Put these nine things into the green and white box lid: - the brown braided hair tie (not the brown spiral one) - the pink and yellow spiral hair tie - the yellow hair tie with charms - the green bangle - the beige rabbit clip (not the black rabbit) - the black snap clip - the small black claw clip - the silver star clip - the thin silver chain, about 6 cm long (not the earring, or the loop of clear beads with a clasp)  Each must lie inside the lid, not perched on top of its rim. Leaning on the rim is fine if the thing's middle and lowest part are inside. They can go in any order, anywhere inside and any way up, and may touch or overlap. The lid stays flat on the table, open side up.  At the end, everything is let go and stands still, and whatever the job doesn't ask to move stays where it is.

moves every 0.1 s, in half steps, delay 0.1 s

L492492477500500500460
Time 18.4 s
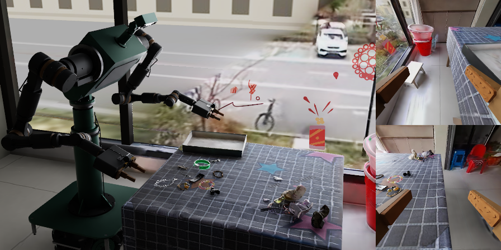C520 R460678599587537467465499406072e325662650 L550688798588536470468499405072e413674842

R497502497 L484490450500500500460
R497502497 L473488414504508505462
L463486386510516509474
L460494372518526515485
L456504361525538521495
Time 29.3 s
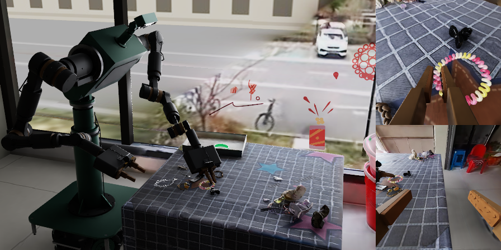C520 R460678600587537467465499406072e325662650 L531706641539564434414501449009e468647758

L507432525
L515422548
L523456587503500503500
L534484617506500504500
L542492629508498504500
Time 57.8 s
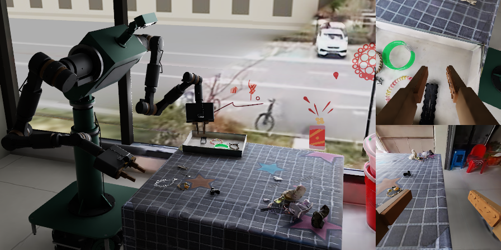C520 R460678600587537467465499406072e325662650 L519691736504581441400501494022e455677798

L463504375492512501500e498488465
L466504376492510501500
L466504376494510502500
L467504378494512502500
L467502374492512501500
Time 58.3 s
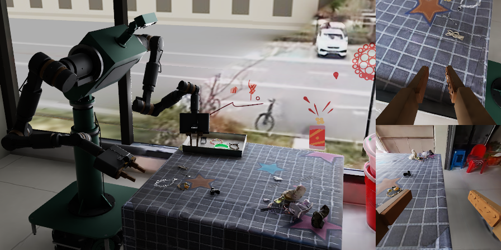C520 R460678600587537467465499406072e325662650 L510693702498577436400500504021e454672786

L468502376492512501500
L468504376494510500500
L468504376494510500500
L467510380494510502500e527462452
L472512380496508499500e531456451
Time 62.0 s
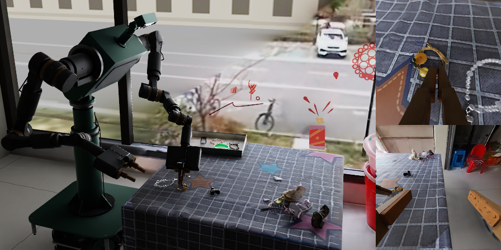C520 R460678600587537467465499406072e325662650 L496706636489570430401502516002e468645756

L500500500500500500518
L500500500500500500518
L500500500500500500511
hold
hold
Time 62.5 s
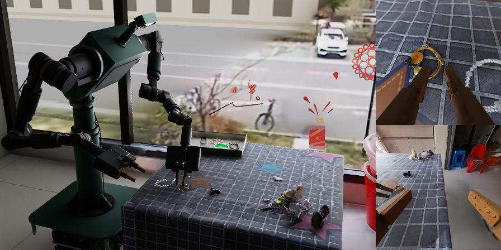C520 R460678600587537467465499406072e325662650 L495706636489570430401501517020e468646756

hold
hold
L502488512
L504478524
L503472531
L504462535
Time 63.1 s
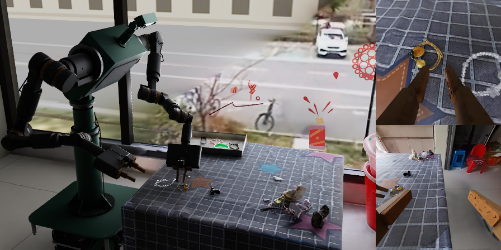C520 R460678600587537467465499406072e325662650 L496704641489571431401501517020e466649758

L505468526
L503482520
L501490508
hold
hold
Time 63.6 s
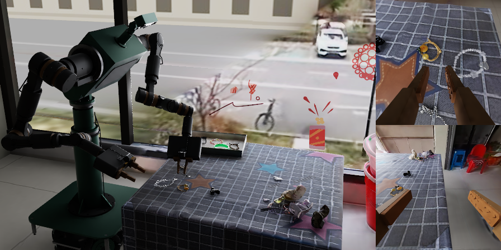C520 R460678600587537467465499406072e325662650 L497698646489571431401501517020e463653761

hold
L494508479
L486520456500502500500
L486524450
L489528451
L493520464
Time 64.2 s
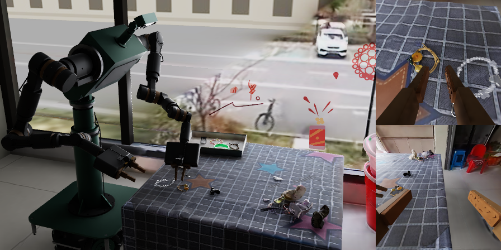C520 R460678600587537467465499406072e325662650 L494703638488571431402501517020e466647757

L498514477
L500506489
hold
hold
hold
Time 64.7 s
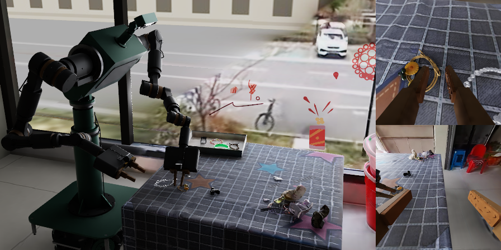C520 R460678600587537467465499406072e325662650 L493706633488571431402501518020e470640753

L499502496
L500504494
L501506496498500501500
L501504497
L500506500
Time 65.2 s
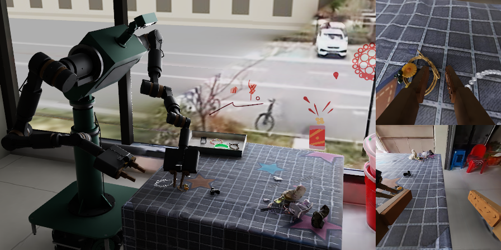C520 R460678600587537467465499406072e325662650 L493707632488570430401500517020e471639752

L500506500
L500508500
L500506500e515496501
L500500500
L500500500
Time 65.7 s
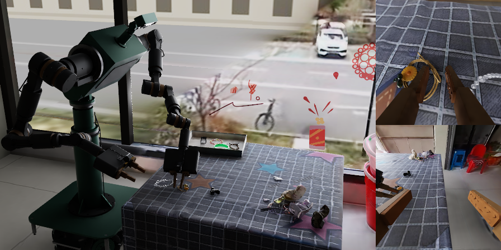C520 R460678600587537467465499406072e325662650 L493707631488569429401501517020e472638752

hold
L498498501
L501498502
L500502500499500503485
L500504500500500500485
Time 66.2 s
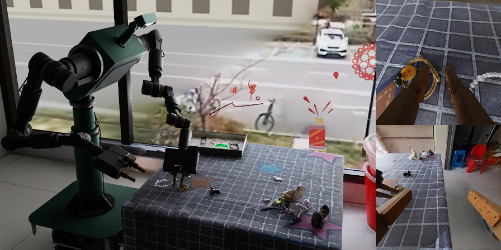C520 R460678600587537467465499406072e325662650 L493707631488570429401500517016e472638752

L501502502500500500493
hold
hold
hold
L500500500500500500506
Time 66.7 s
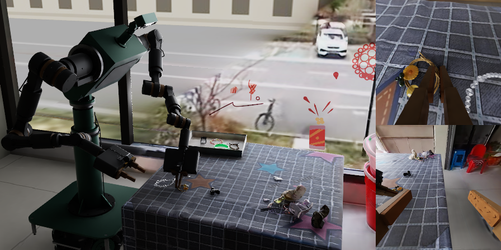C520 R460678600587537467465499406072e325662650 L493707631488569429401500517005e472639752

L500476500
L500454500
L498448501
L497442499
L499464498
L500490500
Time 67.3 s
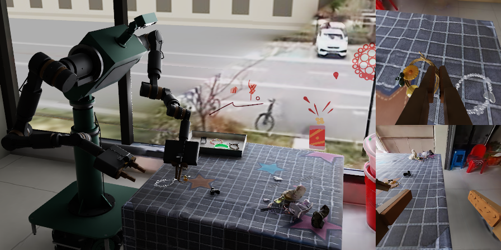C520 R460678600587537467465499406072e325662650 L493696632488570429401500517004e470642754

hold
hold
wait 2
L504490518
L508476535
L518484572502498499500
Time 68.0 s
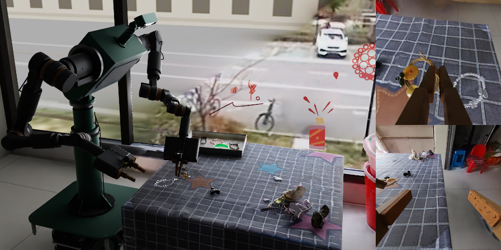C520 R460678600587537467465499406072e325662650 L494693635487570430402500517004e468645756

L527492605502496499500
L530502623504492501500
L531502627506490500500
L529500628508488499500
L531496627508486499500
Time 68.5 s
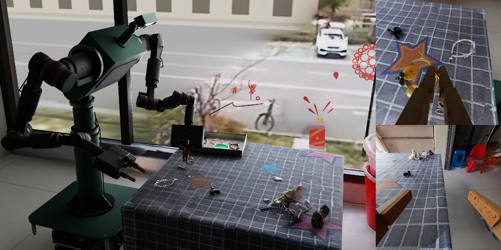C520 R460678600587537467465499406072e325662650 L501690664492573432401500511004e462662771

L532496624508486499500
L532500629511486500500
L532498629511486500500
L534498624508486499500
L532498624508488499500
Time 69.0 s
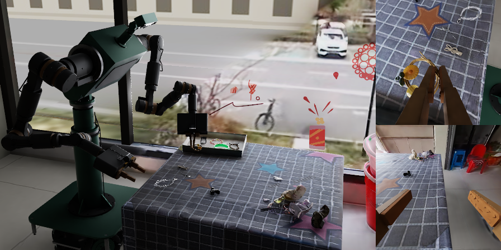C520 R460678600587537467465499406072e325662650 L510689698501579439400500498004e459672786

L532498624508490499500
L529510609504494499500
L525524593502496499500
L515548560
L508566535
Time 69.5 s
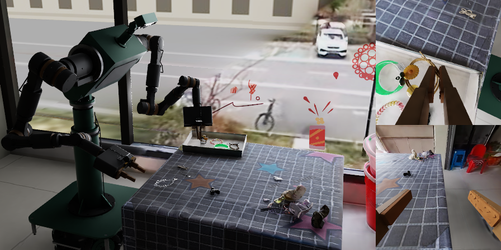C520 R460678600587537467465499406072e325662650 L518692727506582442400501491004e458677801

L500556519
L498540507
L498524501500500500516
L498512501500500500516
L500504500500500500509
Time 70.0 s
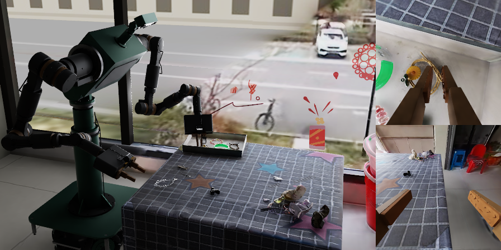C520 R460678600587537467465499406072e325662650 L518703730506582443400501491015e455679807

hold
hold
hold
R520506510501498502488 L501474504
R538512518501498504488 L502450506
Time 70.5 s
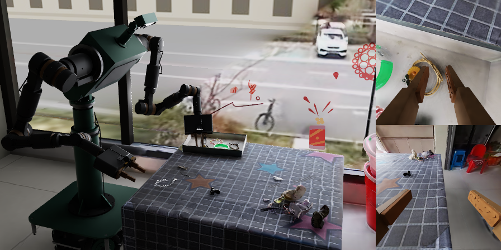C520 R460678600587537468465499406069e327663648 L518703731505582443400500491020e455679807

R567520531503496508494 L517432530499492498500
R590528542504492511500e582550428 L529422557497486499500
R607526549505490513500e605550401 L545440590495476498500
R611528547502488518500 L554464614495466498500
R608530546504488518500 L555476623495462498500
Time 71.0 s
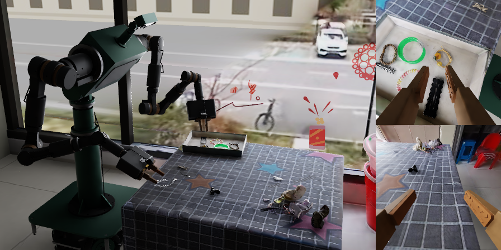C520 R481686610584548474471499404061e347674636 L525687746515580442403501477020e459679808

R609530550504486518500e636520436 L557478624495460498500
R609528544504488518500e636508434 L556480625495460498500e500504553
R609522537503490514500 L556482625497460497500e503502556
R590526527503494509500 L548484608497470499500
R579522518502494506500e581490483 L542484593497478499500
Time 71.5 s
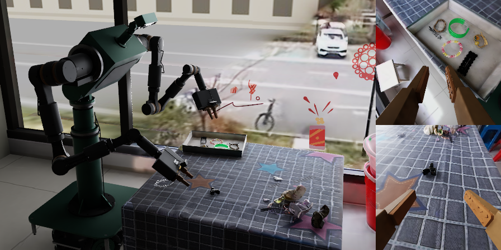C520 R509695621577562485481500402061e381678624 L539682779536578448417501444020e458680820

R557518511e555490482 L534488571499484498500
R538514505 L522492549499490498500
R520506501 L511494526
R504502501 L503498508
hold
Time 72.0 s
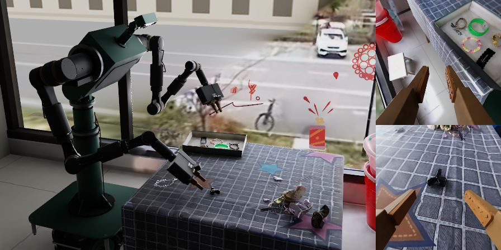C520 R520699623575564487484499401061e393677622 L546679793542577452424501435020e461679826

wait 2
R517510500
R532520501
R537524502
R537526497501502502500
R526522497
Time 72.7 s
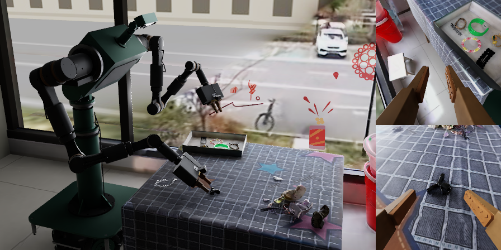C520 R527703623576564487483499401061e397676623 L546679793542577452424501435020e461679826

R520514497
R516508498500500500460
R514506497500500500460
R506504498500500500460
R500502500500500500466
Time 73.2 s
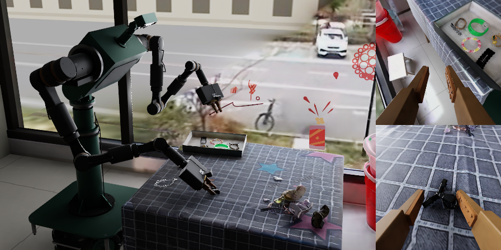C520 R531706623575565486483499401038e401675623 L546679793542577452424501435020e461679826

R501500502500500500471
R500500500500500500471
R500500500500500500471
hold
R501476502
R501454502
R497436522
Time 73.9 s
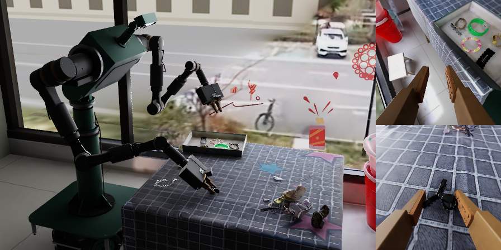C520 R531704623575565486482500402036e402675624 L546679793542577452424501435020e461679826

R495426544500498500490
R490446584500490500490
R488472613500484500490
R483488629501480502490
R483494629501478502490e499504556
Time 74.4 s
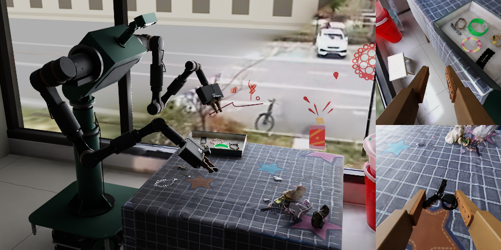C520 R529690642576565492490500400036e406674630 L546679793542577452424501435020e461679826

R482496632501476502490e501502555
R480496628499476504490
R481494630499472504490
R483494629501472502490
R480494628499474503490
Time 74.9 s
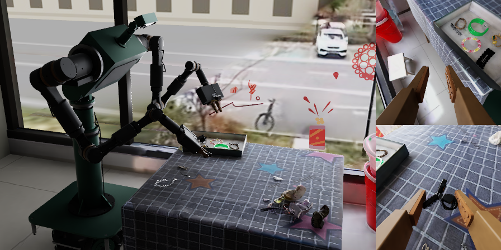C520 R524689677574567510514499401036e408674642 L546679793542577452424501435020e461679826

R479494631499474504490
R482494628499476503490
R482494628499476503490
R480494628501480502490e524480544
R482494628501484502490e521478552
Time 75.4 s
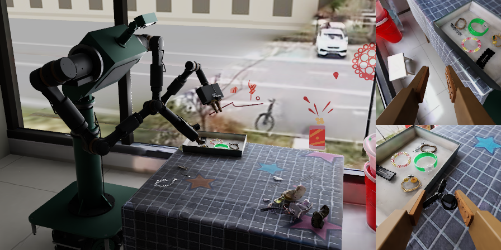C520 R518688713567570526536500407036e412671655 L546679793542577452424501435020e461679826

R482502621499488503490
R484508610
R487528581
R491550552
R495548523e475502524
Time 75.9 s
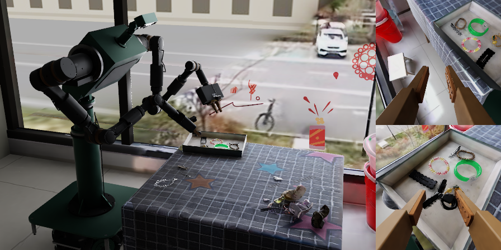C520 R515692740565570531543500410036e414666668 L546679793542577452424501435020e461679826

R498538505e474504518
R498522501500500500514
R498510501500500500514
R498506501500500500510
hold
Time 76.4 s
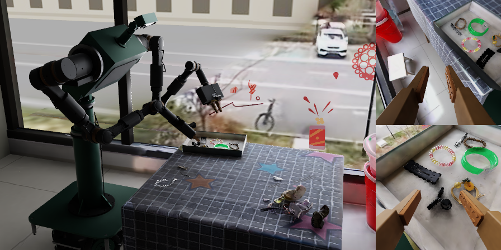C520 R515698742565570530543500410048e411666671 L546679793542577452424501435020e461679826

hold
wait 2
R500476494
R498450490
R486450454500514506500
R473462420501526515500
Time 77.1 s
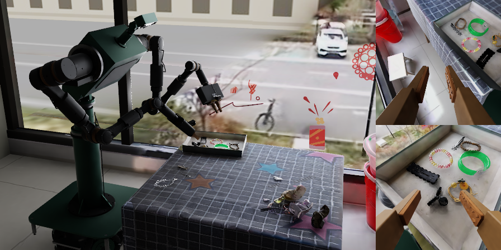C520 R513693739564571528541499409049e410666672 L546679793542577452424501435020e461679826

R467482403503542520491
R463504390502554525491e462498537
R460508395501556527495e469490549
R463508403502556529500
R462510401504554528500
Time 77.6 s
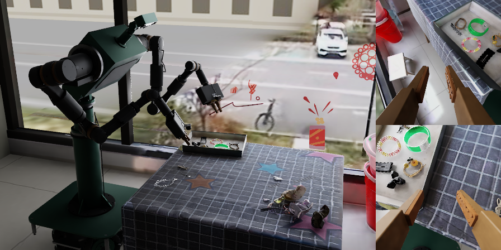C520 R504691711554584502496504400041e404666678 L546679793542577452424501435020e461679826

R463510392501556527500
R472516404501544521500e504488522
R480522414501532515500e499494515
R486524437502518510500
R495522457501506504500
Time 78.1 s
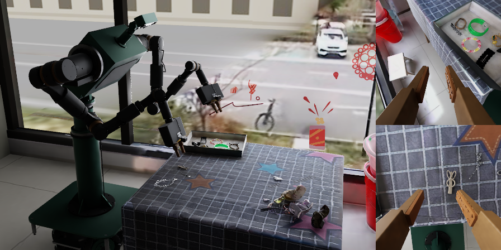C520 R496696685532594485456501410040e405664682 L546679793542577452424501435020e461679826

R498512477
R498502494
hold
hold
hold
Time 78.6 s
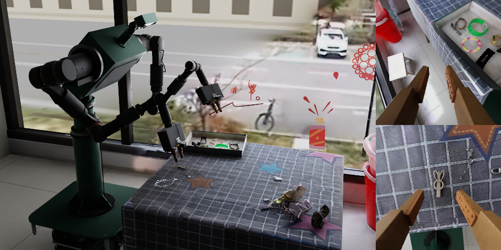C520 R495699680530594484453500412040e404665680 L546679793542577452424501435020e461679826

hold
R508520497
R513540495498500501500
R511536494
R507528495
R505518496e493498509
R501508497e493496515
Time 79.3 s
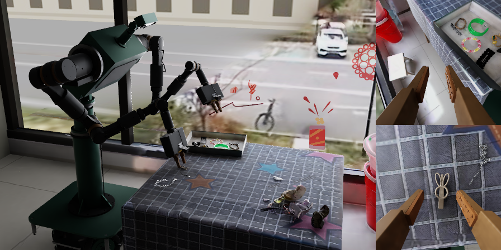C520 R498705680530594484454499411040e404666679 L546679793542577452424501435020e461679826

R501506502
R502508499
R502506499499500498465
R502506499499500498465
R500504500500500500475
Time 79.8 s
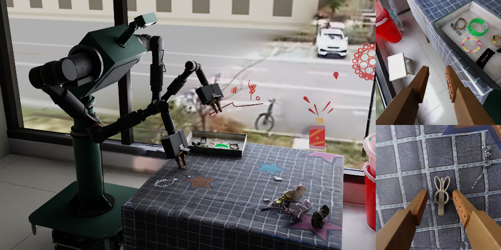C520 R499707679531594484454500411025e404665680 L546679793542577452424501435020e461679826

R500500500500500500486e499496509
R500500500500500500488e499496509
R498502501501500502488
R500500500500500500488
hold
